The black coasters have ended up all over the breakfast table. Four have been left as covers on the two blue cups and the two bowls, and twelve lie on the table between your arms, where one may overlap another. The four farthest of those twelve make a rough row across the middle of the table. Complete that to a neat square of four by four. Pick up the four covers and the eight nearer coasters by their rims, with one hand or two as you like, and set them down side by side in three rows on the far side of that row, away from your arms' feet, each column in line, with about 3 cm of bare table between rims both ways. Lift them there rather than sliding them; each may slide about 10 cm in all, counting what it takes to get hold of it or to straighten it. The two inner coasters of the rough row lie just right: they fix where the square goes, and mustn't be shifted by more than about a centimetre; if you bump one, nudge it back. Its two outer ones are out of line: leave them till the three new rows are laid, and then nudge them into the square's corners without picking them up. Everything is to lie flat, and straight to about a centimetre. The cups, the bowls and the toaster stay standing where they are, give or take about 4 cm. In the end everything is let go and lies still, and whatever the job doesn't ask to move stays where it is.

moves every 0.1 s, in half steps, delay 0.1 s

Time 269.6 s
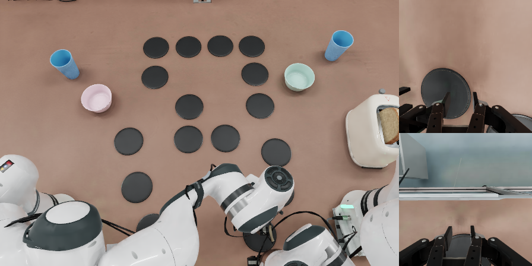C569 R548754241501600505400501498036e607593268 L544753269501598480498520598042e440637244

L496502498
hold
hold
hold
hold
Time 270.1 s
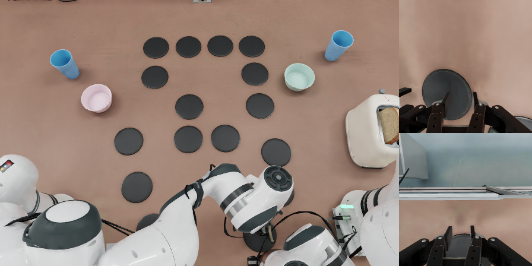C569 R548754241501600505400501498036e607593268 L543754269501598480498520598042e440637245

hold
R496500504 L501508501
R490504507500502503500 L501518501
R491512505 L503520503
R493518504 L504518504
R499524501 L507516507
R500528500 L508516509
R500530497 L508516509
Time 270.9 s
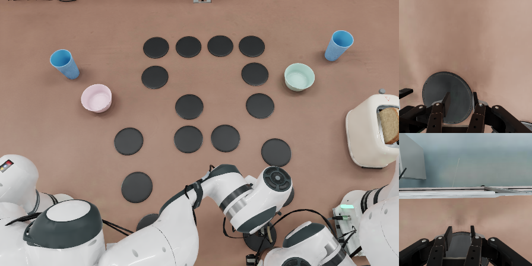C569 R547754242500600505400500498036e606593268 L542755268500598479498521598042e440637245

R500532497 L510518510
R500530494 L510518510e505522487
R500530494 L511518509e505524487
R500528494 L511520509506502497500
R497528494 L510520513506502497500
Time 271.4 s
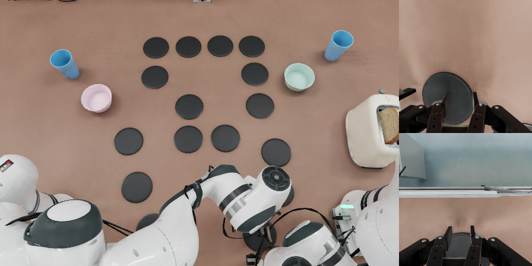C569 R547755242499600505400500497036e605594268 L542756267500598478497522597042e440637245

R497526494 L510520513506502497500
R497526494 L511520512506502497500
R497526494 L510518513509502497500
R497524494 L511516514509504497500
R497524494 L512514513507504496500
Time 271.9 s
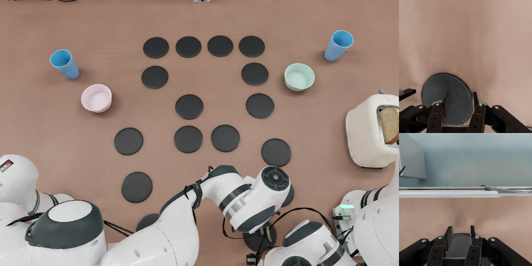C569 R547756242499600505400500497036e604594268 L542757267500597478496522597042e441638244

R496522493 L512514513507504496500
R496520493 L512514513507502496500
R494516494 L510514510507502499500
R492510497 L508510506506502500500
R493504498 L507506502
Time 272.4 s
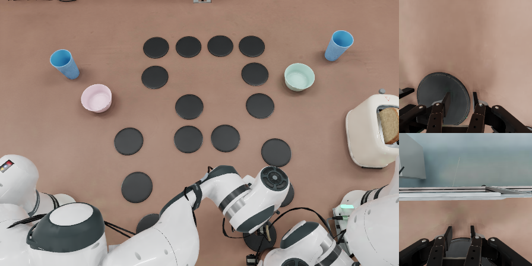C569 R547759241500600505400500498036e601596267 L542758269501598480498520598042e441639244

L506504500
L503504500
hold
L499504501
L497504500
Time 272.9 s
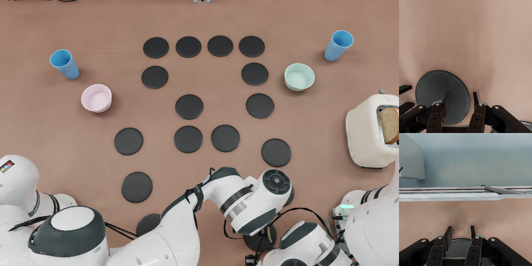C569 R546758241500600505400500498036e601596267 L543758269502598481499519598042e441640243

L497504500
L497504500
L497504500
L497504500
L497504500
L497504500
L497504500
L497504500
L497504500
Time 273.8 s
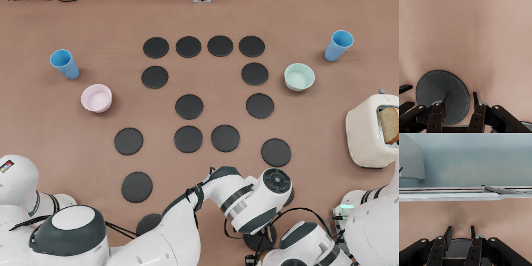C569 R546758241500600505400500498036e601596267 L543758269501598481498519598042e441641243

L497504494
L497502489
L499502484
L499502479
L499502473
L499502467
L498502463
L498502460
L498502466
L496502470
L500500500
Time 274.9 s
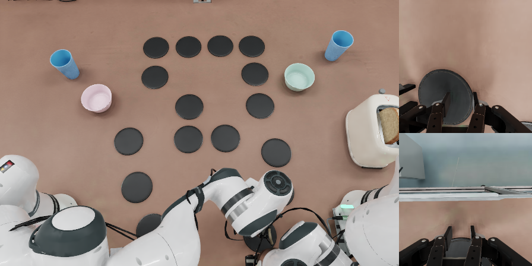C569 R546758241500600505400500498036e601596267 L544758267501598480498520598042e441641243

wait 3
L496502496
L492504491
L492506491
L490506487
L491506481
L492506477
L491506473
L491506473
L491506473
L492506474
L491506476
L492506480e491500479
L490506484
R501504501 L490506484
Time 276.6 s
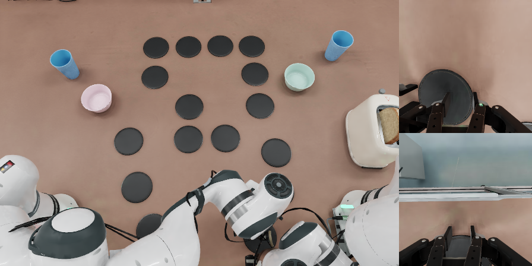C569 R546758241500600505400500498036e601596267 L544758266501598481498519598042e441641242

R501504501 L490504484
R501504501 L490504484
R501504501 L490504484
R501504501 L490504484
R501504501 L490504484
R501504501 L490504484
R501504501 L490504484
R501504501 L490504484
R501504501 L490498484
R501504501 L490492484
R501504501 L492480483
R501504501 L492468483496498498500
R501504501 L492456480490500496500
R503504503 L492444477486502491500
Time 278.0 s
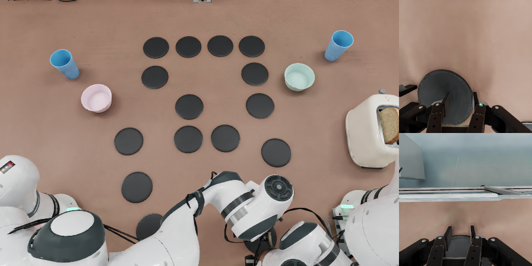C569 R546758241499600505400500499036e601596267 L543758265501598481498519598042e440641241

R503504503 L493444479486502491500
R504504504 L493444479487504493500
R504504504 L495446480489504494500
R504504504 L495448480490504493500
R504504504 L495452480492504494500
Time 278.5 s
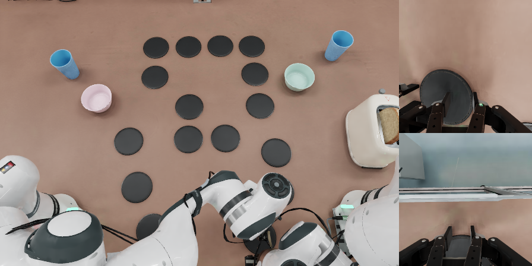C569 R546758241499600505400500498036e601596267 L543757265502598480497520598042e440639241

R504504504 L495452480492504494500
R504504504 L498454480492504494500
R504504504 L498462480493502496500
R506504506 L499476482493502498500
R504504507 L500490486
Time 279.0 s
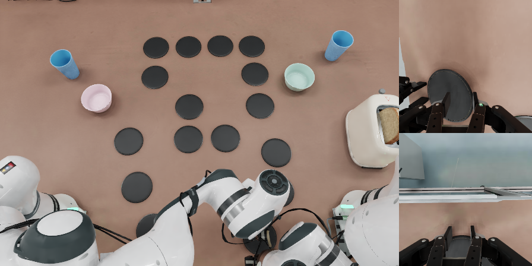C569 R546758240499600505400499498036e601596267 L543750264504597477499523597042e438636241

R505504509 L500504489
R505504509 L500510492
R505504509 L502514493
R505504509 L502514493
R505504509 L502514493
R505504509 L502514493
R505504509 L502514493
R505504509 L502514493
R505504509 L502514493
R505504509 L502506487497502491500
R505504509 L500500483495502480500
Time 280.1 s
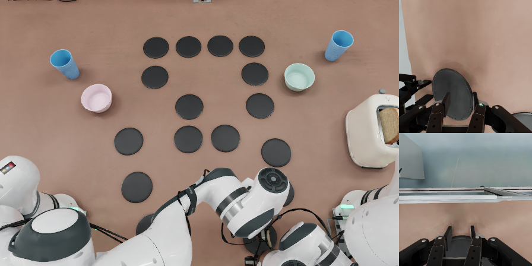C569 R546758240499600505400499498036e601596267 L543749264506597475501525597042e436633240

R505504509 L501498477494504470500
R505504509 L498494472492504466500
R505504509 L498496469494500462500
R505504509 L498498466495498460500
R505504509 L499500465494488462500
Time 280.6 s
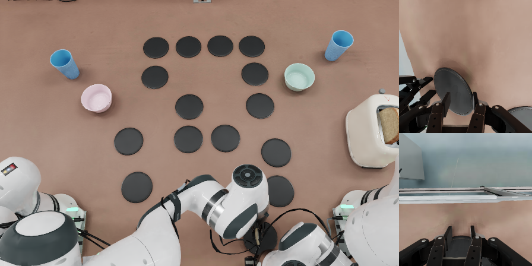C569 R546758240499600505400499498036e601596267 L543748263526592473506527596042e432628239

R507504510 L501500463492480466500
R507504510 L504498460489470471500
R507504510 L507498458486464477500
R505504511 L508494456479464484500
R505504511 L508494456472468485500
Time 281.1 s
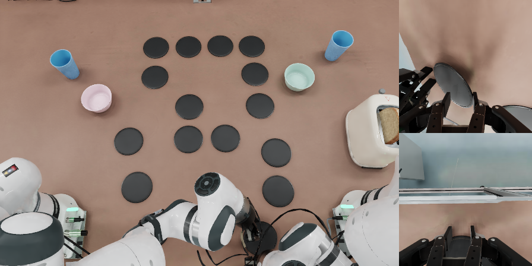C569 R546758240499600505400499498036e601596267 L544748263552582478489532594042e428623238

R505504511 L508490459462480489500
R505504511 L507490461456490492500
R507504513 L508488468456500498500
R507504513 L510486504465502498500
R507504513 L512484530469504499500
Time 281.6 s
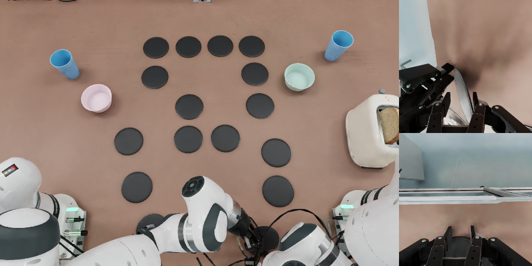C569 R546758240499600504400499498036e600596267 L543746253556574462486554583042e428621240

R507504513 L512488536473504501500
R507504513 L508490534467510503500
R507504513 L503492533464518506500e542510582
R507504513 L501496533466520508500e542516579
R507504513 L505498537472518508500
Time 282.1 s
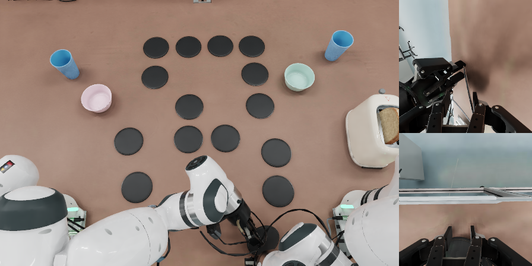C569 R546758240499600504400499498036e600596267 L543742253553562442492572569042e431620249

R507504513 L509502536477516508500
R507504513 L509508530481518509500
R507504513 L509520527490514512460
R507504513 L511530529497508514460
R507504513 L511538531501504513460
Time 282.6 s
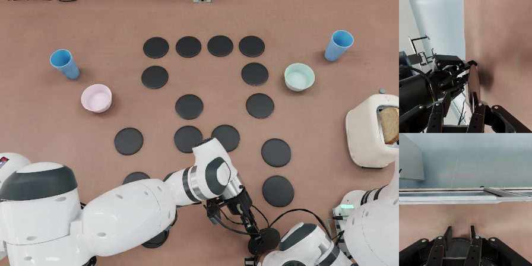C569 R546758240499600504400499498036e600596267 L543737254548552429499581558026e435621257

R507504513 L509538527504502513474
R507504513 L508538528504502513489
R507504513 L508534528504502513492
R507504513 L509530524504502510492
R507504513 L510522513503502506493
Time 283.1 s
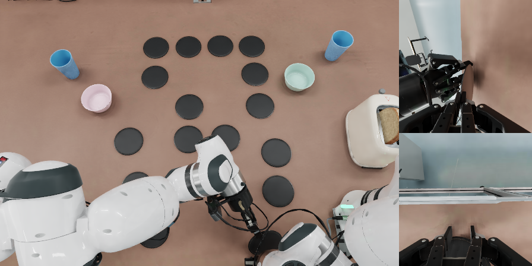C569 R546758240499600504400499498036e600596267 L543740258546555430495580559006e436623258

R507504513 L508514503501502501494
R507504513 L507504493500502500495
R507504513 L505498487
R507504513 L503496483
R507504513 L503496483
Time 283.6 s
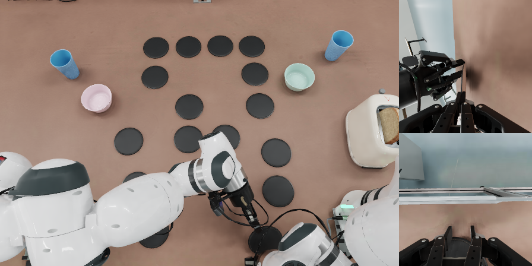C569 R546758240499600504400499498036e600596267 L544742260544556430495580560004e438625260

R507504513 L503496483
R507504513 L503496483
R507504513 L503496483
R507504513 L503496483
R507504513 L502496484
R507504513 L502496484
R507504513 L502496484
R507504513 L502496484
R507504513 L502496484
R507504513 L502496484
R507504513 L502496484
R507504513 L502496484
R507504513 L502496484
R507504513 L502496484
R507504513 L502496484
R507504513 L502496484
R507504513 L502496484
R507504513 L502496484
R507504513 L502496484
R504498504 L502496484
R502492496 L502496484
R502488493 L502496484
R500482492 L502496484
R502482493 L502496484
R500482494 L500496486
R500484497 L500484494500502500496
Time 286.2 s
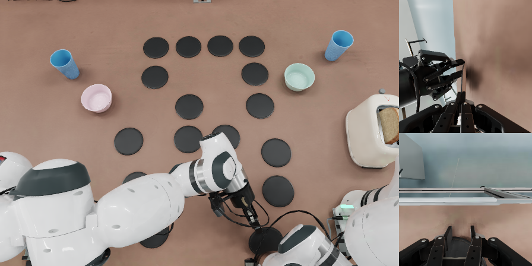C569 R546758239500600505400500497036e600596267 L544742259544555429495580560004e438625260

R500484500 L499472501500506500496
R500484500 L494448517501514501496
R501484501 L489422532503522503496
R506478503500498497500 L477410555503532503496
R507472502500492497500 L466404574501538501496
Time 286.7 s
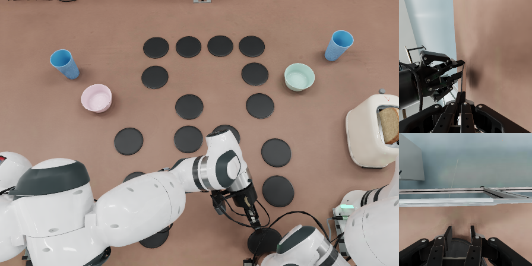C569 R545758239501600505400501500036e601596267 L543738260534558426500578562004e439625262

R501470499500490500500 L470426570501528499496
R490460501501482501506 L461450575501528499496
R483450505501474501506 L450470575503534500496
R482452504501474501506 L455480563504532499496
R473452509501468501500 L454488574506536497496
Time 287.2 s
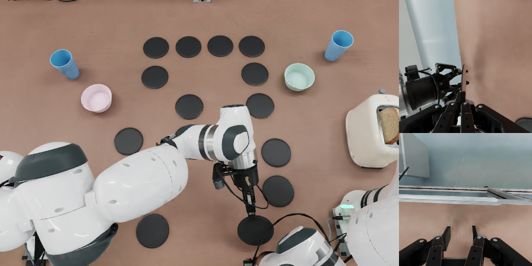C569 R545755240504600506401504491042e602595268 L534730271515560421510578561004e440626269

R466454510501460501500 L450494581507540496496
R470462509501464501500 L457494571507536496496
R463466510501462501500 L456494578506540494496
R459468512501458501500 L451492582506544494496
R464472509501464501500 L459492573506538494496
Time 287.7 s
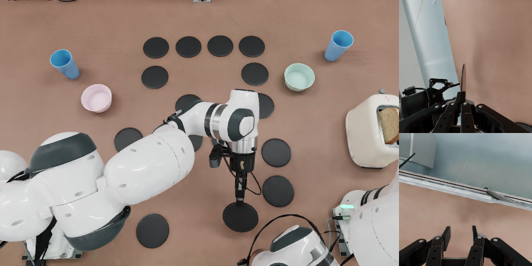C569 R540752242504600508405506470042e603594269 L524731281495562422522577560004e443631276

R459474512503460500500 L457492580506540494496
R456476512503456500500 L450492584506544494496
R460478510503462500500 L457490574506538494496
R456482512503460500500 L454488580506540494496
R452484513504456499500 L450488584506544494496
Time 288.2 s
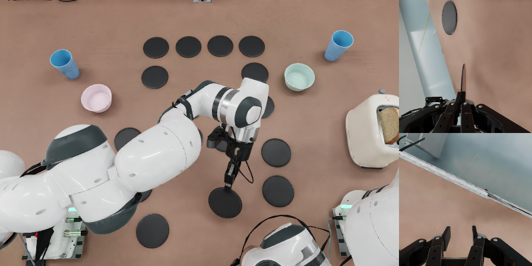C569 R534748245504600509413508452042e603594270 L515731292476564427533576556004e446637282

R456488512504460499500 L457488574504538496496
R452490510504458499500 L456488578504542496496
R447494511504454499500 L450488584504544496496
R453496509503460500500 L457488574503540494496
R452496510504458499500 L454486580503542494496
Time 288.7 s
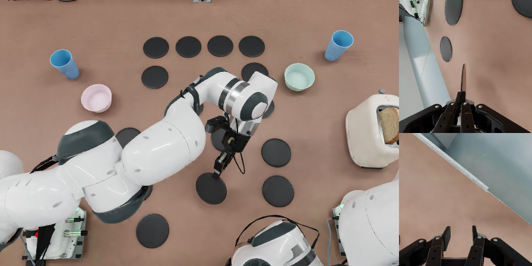C569 R527746248504599511426511433042e601595271 L505732304458565437544576548004e447643286

R449494513504454499500 L450486584504546496496
R453494509504460499500 L457486574502540496496
R449494510504458499500 L456484578502542496496
R447492511504454499500 L450486584503544497496
R453494509504460499500 L454484577503538497496
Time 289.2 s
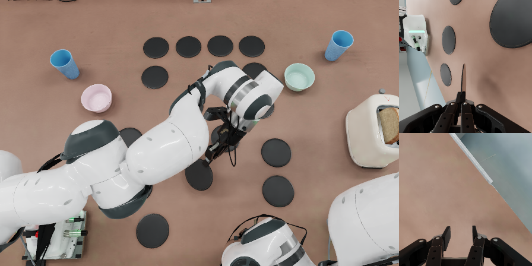C569 R521745250503599514443513419042e599596272 L496733315443566451553575539004e448647288

R449494510504458499500 L450482578501540499496
R447494511504454499500 L447482581501546499496
R453494509504460499500 L453482570501540499496
R449494510504458499500 L452484571503542497496
R447492511504454499500 L447486578503546497496
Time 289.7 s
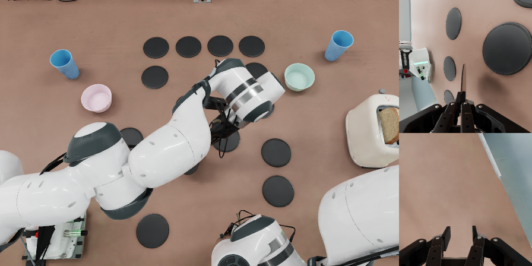C569 R513743253502599516465515408042e596598274 L487732329431565469559576526004e449648286

R453494509504460499500 L450488570503540497496
R449494510504458499500 L444486572503542497496
R446492513506454497500 L437486576501544499496
R450494509504460499500 L442484566500538497496
R450494509504462499500 L436480566499540499496
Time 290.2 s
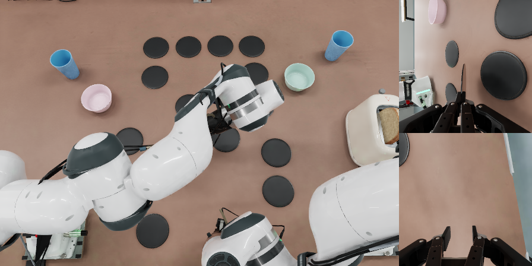C569 R507742256501599517484517403042e593599275 L480734340424564489562577515004e449647280

R453494509504462499500 L430478569497542497496
R460496505504466499500 L436476558497538497496
R465496503503472500500 L429474559497540497496
R469498502504476502500 L425476563496542498496
R475498499504480502500 L431476552496536498496
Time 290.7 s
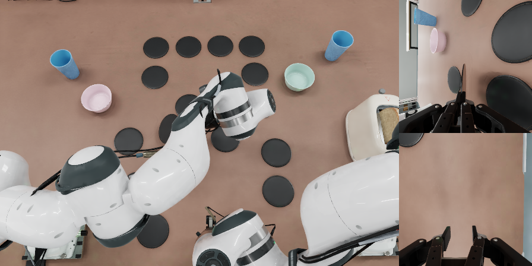C569 R502741257500598518500518402042e591600276 L472734354422561512562578502004e448643271

R479498498504486502500 L425478555494538500496
R483498497503488503500 L421480562494542500496
R483498497503490503500 L428480552494538500496
R484498498503490503500e491506514 L421482553494540500496
R484498498503490503500e493506515 L418482556496544501496
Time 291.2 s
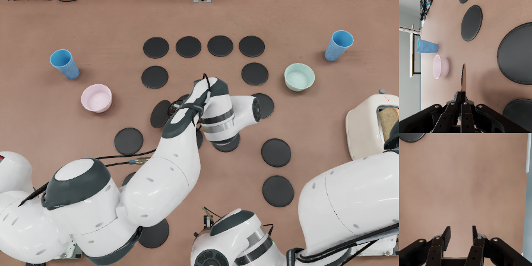C569 R502741257499598519503519402042e590601277 L464734365425559529559580492004e446639264

R487500498501494501500 L427482548494538500496
R492502500 L425494541493536501496
R496502498 L431500535493534501496
L437504532493534501496
L444510523493528501496
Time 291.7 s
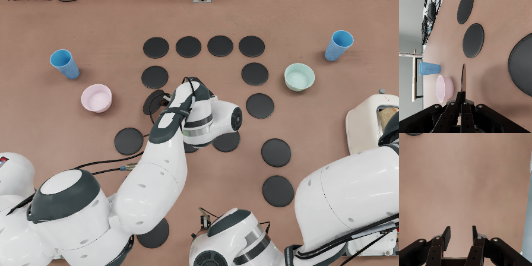C569 R500741257498598519506519402042e589602278 L457735375432557546555581481004e444635259

L452512513493522501496
L459512506493518501496
L466508505493516501496
L469508505493514501496
L472508502494512503496
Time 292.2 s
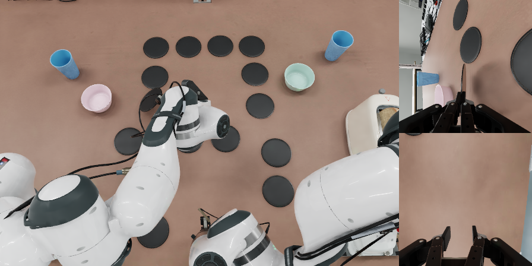C569 R500741257498598519506519402042e589602279 L453739378436556552553582476004e443635257

Re500500511 L473510501494510503496
Re500500514 L476512501496508501496
L476508504496508501496
L476502504496508501496
R501506499 L476498506497506503496
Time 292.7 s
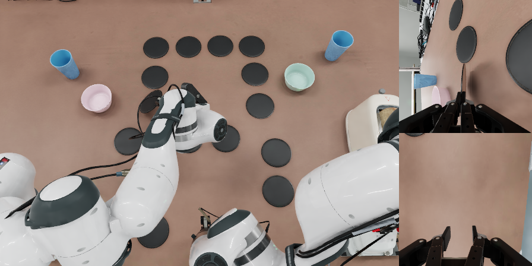C569 R500740257498598520505520402042e589602280 L453742377437557553552581474004e443635257

R503506497 L476496506497506503496
R502504496 L476494506497506503496
L476494506497506503496
L477492505
L483490502
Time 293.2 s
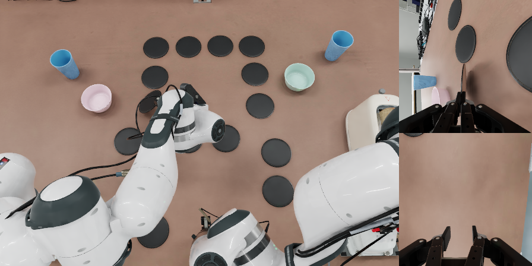C569 R500741257499598519505519402042e589602280 L451743378438557554551582472004e443636256

L492490500
L500492497
L503498497
L503500497
hold
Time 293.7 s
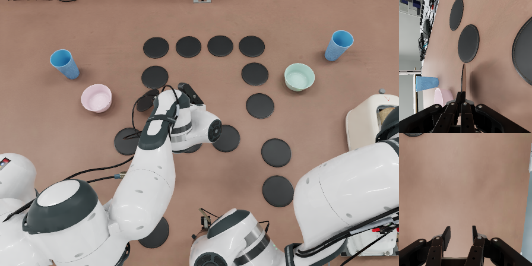C569 R500741257499598519505519402042e589602280 L450741378438556555550582472004e443635255

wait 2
Le494474525
Le488454548
L500504497e480436569
L502508493496494493496e472424587
L503504492496492493496e465420594
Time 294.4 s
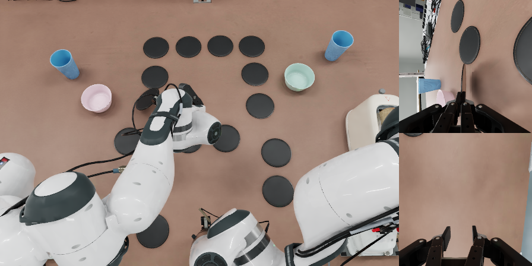C569 R500741257498598519505519402042e589602280 L449742379438555556548583471004e441630261

L504496493497494494496e462426594
L507492496e461438590
L507496499e464452584
L504502499e468466580
L501508501e471476580
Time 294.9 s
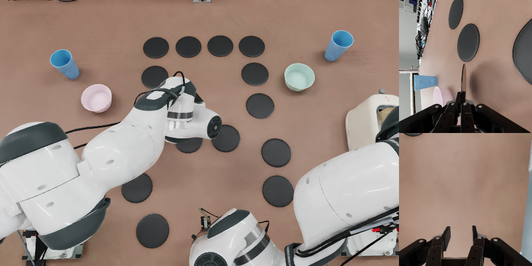C569 R500741257498598519505519402042e589602280 L450740378439559553552580471004e434618278

L500510503e470482581
L500508506e465484585
L501502507e460482588
L503494506
L504490504
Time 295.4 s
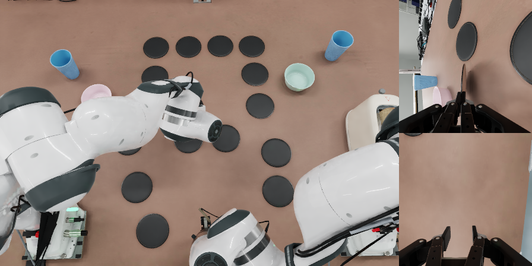C569 R500741257498598519505519402042e589602280 L450743378437557553550582471004e429615291

L503488503
L503492497
L502496493
L499502493
L497502497
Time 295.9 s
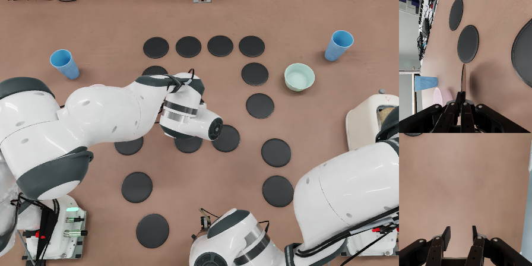C569 R500741257498598519505519402042e589602280 L451741378438557554550582472004e427613294

L493504501
L493504501
L496504501
hold
L503502497
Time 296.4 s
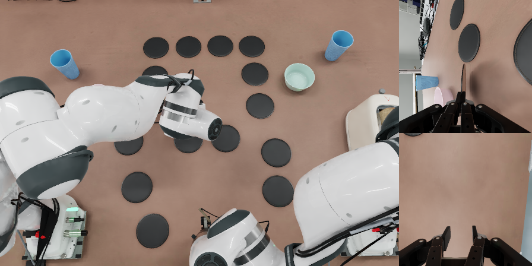C569 R500741257498598519505519402042e589602280 L449741378437556554550582472004e427613295

L506502497
L506502497
L504502499
hold
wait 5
R494500500499504501494 L502506496
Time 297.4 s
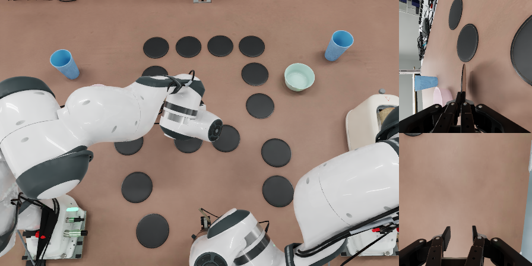C569 R500741257498598519505519402042e589602280 L450741378438557554550582472004e427613295

R489502497499508501494 L503514492500498497496
R473506495497518503494 L503520492
R461510491494526503500 L502524493e526516472
R444520484491536503500 L502524493e532520464
R434530480489542503500 L500524494
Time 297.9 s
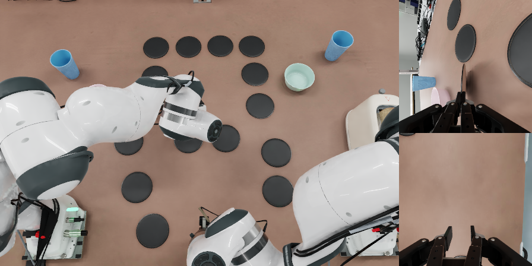C569 R494739257496598518491517402036e586604281 L451742377439558555552581472004e427614293

R427538476487548501500 L500524494
R426542471486550500500 L500524494
R426542466484552498500 L500524497e533526463
R426540466484552498500 L500524497e536528457
R427538467484552498500 L499518499497498503518
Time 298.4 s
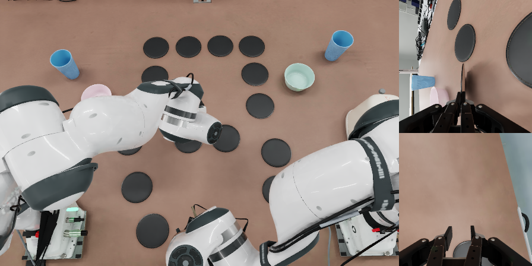C569 R482743255495599513464510407036e579610281 L451744376440559554553580472004e430615289

R427538467486552500500 L497514500500500506518
R434542469486550500500 L506516497498500504518
R438546470487546498500 L518512496499500501507e525524474
R453552473489538497500 L533504494e525524468
R464556476489532497500 L541498491
